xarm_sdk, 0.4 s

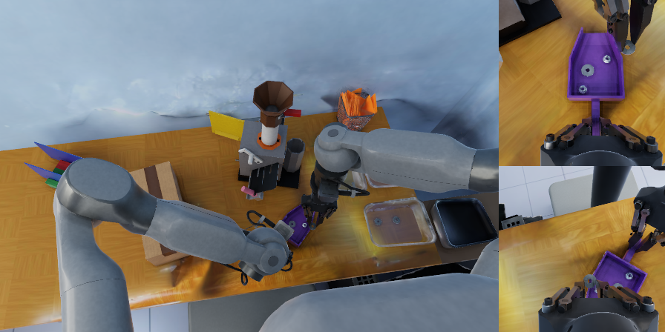R 351 -180 66, -26 4 -96, 23 97 -2, 19. L 310 -83 12, 25 -24 -94, -70 -71 0, 12. Camera 103 34 990, 44 -6 -90, -13 -99 0
right.set_servo_cartesian([351.2, -179.6, 65.7, -178.9, -15.4, 166.6])
right.set_gripper_position(185)
left.set_servo_cartesian([309.6, -83.4, 12.1, -179.9, -20.2, -44.7])
left.set_gripper_position(113)

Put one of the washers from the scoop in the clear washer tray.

right.set_servo_cartesian([333.6, -295.6, 88.9, -179.2, -10.4, 165.2])
right.set_gripper_position(149)
left.set_servo_cartesian([309.4, -83.4, 12.3, -179.9, -20.1, -44.7])
left.set_gripper_position(0)
